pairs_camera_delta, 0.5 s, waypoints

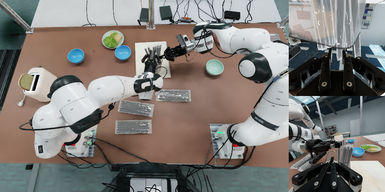R 119 -277 994, -94 30 13, -21 -85 49, 0. L 58 -307 963, 15 -95 28, -99 -12 13, 26. Camera 1051, -3 -31 -95

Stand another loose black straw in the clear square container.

R: position x=-1 y=-3 z=-6 rotation rx=+0.9 ry=+0.1 rz=-0.1 grip=-1 | L: position x=-16 y=+42 z=-19 rotation rx=-6.4 ry=+3.3 rz=-2.2 grip=-1
